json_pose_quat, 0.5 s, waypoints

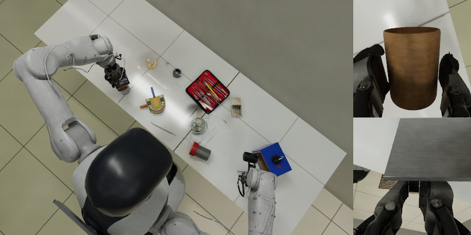R 332 -398 107, -3 -2 -100, 45 -89 0, 12. L 310 405 127, -15 -34 -93, -92 38 1, 59. Camera 172 -92 1348, 15 12 -98, 64 -77 0
{"right": {"position": [0.332, -0.398, 0.107], "rotation": [0.005, 0.973, 0.231, -0.018], "gripper": 0.012}, "left": {"position": [0.310, 0.405, 0.127], "rotation": [0.160, 0.546, -0.816, 0.103], "gripper": 0.059}}

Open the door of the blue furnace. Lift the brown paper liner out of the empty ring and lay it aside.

{"right": {"position": [0.293, -0.455, 0.107], "rotation": [0.008, 0.882, 0.472, -0.014], "gripper": 0.000}, "left": {"position": [0.310, 0.404, 0.127], "rotation": [0.160, 0.545, -0.816, 0.104], "gripper": 0.047}}
